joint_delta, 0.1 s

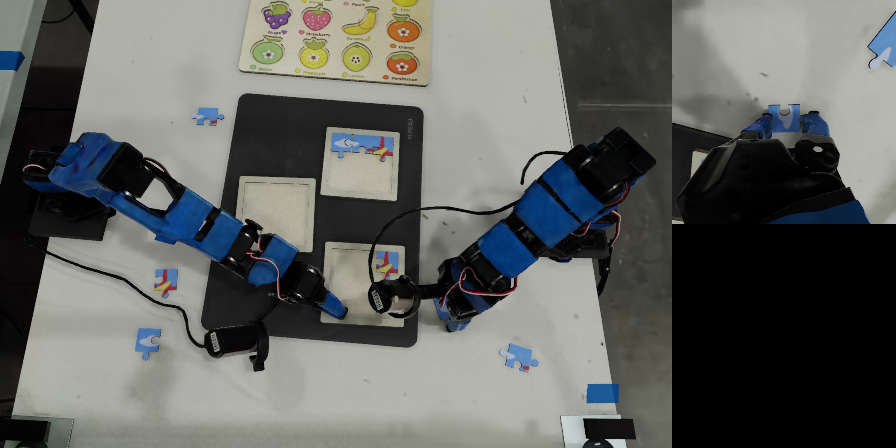R joints -39 -2 38 51 70, -130 -182 12, -3 5 -100, -95 -32 2, 36. L joints 22 53 -17 -6 3, -152 -41 28, -33 -80 -50, 19 46 -87, 2. Camera -266 -31 681, 33 1 -94, 7 -100 2

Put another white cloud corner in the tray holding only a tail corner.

R502479477547502494 L498512502502503499
